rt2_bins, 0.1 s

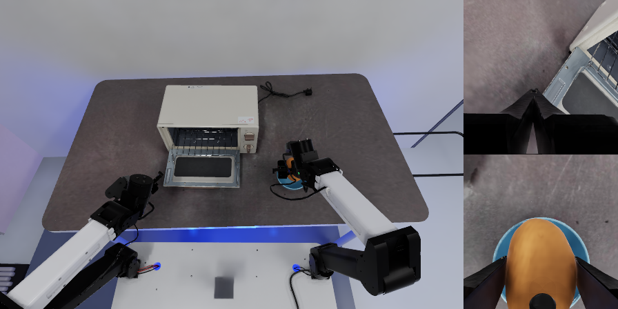R 309 -247 109, 52 -2 -85, 0 -100 3, 61. L 256 259 117, 76 12 -64, 49 -74 45, 0. Camera -108 -38 865, 54 1 -84, 0 -100 -2

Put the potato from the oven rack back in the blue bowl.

0 128 126 128 129 129 128 126 128 128 128 128 128 128 254
